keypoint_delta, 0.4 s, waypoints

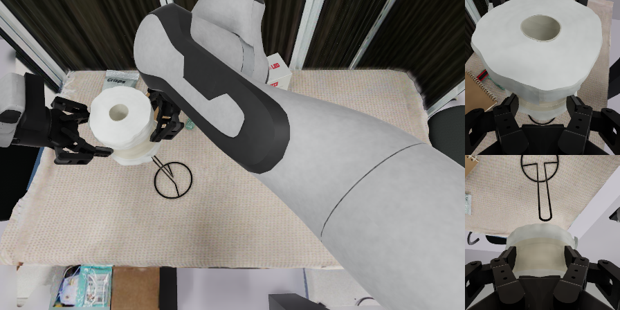R -179 524 285, -59 78 -22, 31 -3 -95, 62. L -278 520 252, 63 76 18, 30 -2 -95, 62. Camera 885, -1 93 37, 100 1 0

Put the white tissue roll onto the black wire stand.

R510516484489491509491496500 L522518491503499502498497510
